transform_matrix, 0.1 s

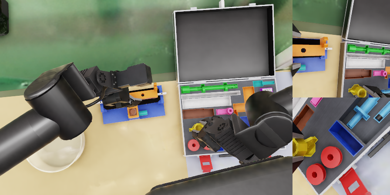R 186 -118 83, 20 15 -97, -60 80 0, 29. L 328 53 141, -5 -48 -87, -100 8 1, 41. Camera 190 50 904, 15 -3 -99, -22 -98 0
right matrix: -0.779 -0.596 0.195 0.186 -0.578 0.803 0.146 -0.118 -0.244 0.001 -0.970 0.083; gripper: 0.029
left matrix: -0.060 -0.997 -0.049 0.328 -0.872 0.076 -0.484 0.053 0.486 0.013 -0.874 0.141; gripper: 0.041

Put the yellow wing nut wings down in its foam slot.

right matrix: -0.779 -0.597 0.192 0.185 -0.578 0.802 0.150 -0.118 -0.243 0.006 -0.970 0.076; gripper: 0.000
left matrix: -0.059 -0.997 -0.050 0.328 -0.872 0.076 -0.483 0.053 0.486 0.015 -0.874 0.141
